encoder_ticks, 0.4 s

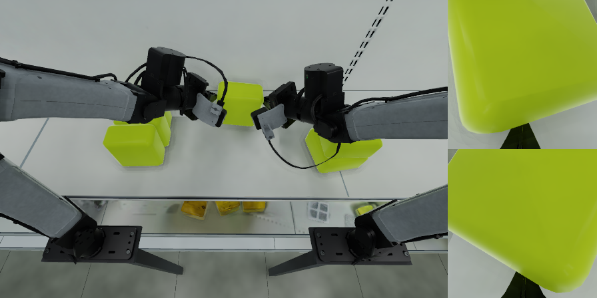R joints 24 86 33 23 -13 -103, 357 -111 116, 68 55 -48, 31 37 88, 0. L joints -34 94 49 13 10 94, 362 32 128, 59 -61 -53, -40 35 -84, 0. Camera -83 -3 565, 53 1 -85, 1 -100 -1
2315,3025,2429,2313,1895,876,0,1666,3121,2603,2190,2164,3121,0

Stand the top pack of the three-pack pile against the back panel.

2308,3156,2398,2530,1854,837,0,1665,3220,2541,2410,2176,3185,0
